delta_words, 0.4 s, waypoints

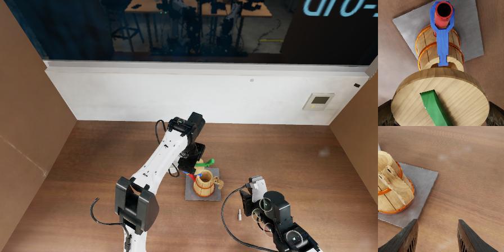R 228 723 302, -25 53 81, 96 4 27, 33. L 31 677 390, 23 97 3, 39 -12 91, 73. Camera 889, 1 75 66, 100 -1 0

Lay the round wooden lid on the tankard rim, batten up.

R right 7 down 1 near 3 tipnear 2 ccw 4 tipright 3 open 1 L right 31 down 29 away 4 tipnear 1 cw 12 tipleft 6 close 11
